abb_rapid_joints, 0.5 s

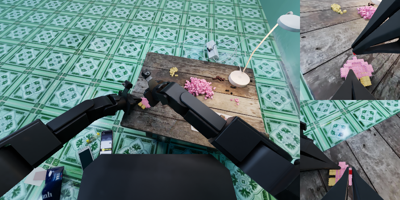R joints -22 11 48 -85 -26 1 49, 545 43 57, 46 52 -72, 72 -69 -4, 5. L joints 21 -31 -51 78 44 -21 -15, 529 76 23, 43 -75 -50, -78 -59 20, 0. Torso joints 273. Base. Camera 217 24 570, 50 1 -87, 0 -100 0
T_ROB_R: MoveAbsJ [-22.0,11.4,48.0,-85.3,-26.1,0.7,48.6], vmax, fine, tool0;
T_ROB_R: g_MoveTo 5.2;
T_ROB_L: MoveAbsJ [20.7,-31.4,-50.9,77.7,43.5,-21.0,-14.9], vmax, fine, tool0;
T_ROB_L: g_MoveTo 0.0;
Set_torso [272.6];
Set_base [0.0,0.0,0.0];

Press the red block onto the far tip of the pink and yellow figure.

T_ROB_R: MoveAbsJ [-22.1,11.2,48.5,-83.8,-25.2,0.8,46.7], vmax, fine, tool0;
T_ROB_R: g_MoveTo 1.7;
T_ROB_L: MoveAbsJ [20.4,-31.4,-51.2,77.2,43.3,-21.0,-14.9], vmax, fine, tool0;
Set_base [-0.1,0.0,0.0];
